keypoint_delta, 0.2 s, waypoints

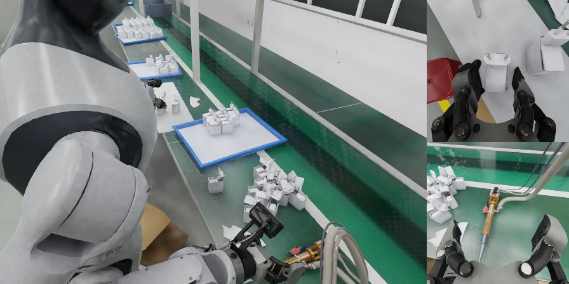R 162 577 397, 82 29 48, 51 -2 -86, 121. L -286 723 1383, 18 64 74, 97 -1 -23, 47. Camera 768, 0 57 82, 100 0 0

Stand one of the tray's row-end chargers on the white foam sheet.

L500500499504500498496500500
